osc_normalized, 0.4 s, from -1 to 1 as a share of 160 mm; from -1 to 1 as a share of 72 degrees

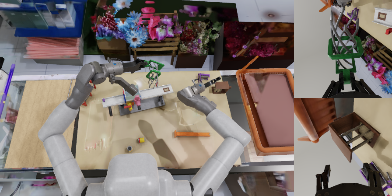R 593 -458 82, 51 -74 -43, 1 51 -86, 70. L 568 -42 323, 41 -79 -46, -5 48 -88, 14. Camera 41 -40 1125, 40 -1 -92, -3 -100 -1

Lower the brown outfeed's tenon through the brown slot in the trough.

[-0.010, -0.014, -0.036, -0.216, -0.017, 0.091, -0.94, 0.000, 0.000, 0.000, 0.000, 0.000, 0.000, 1.00]
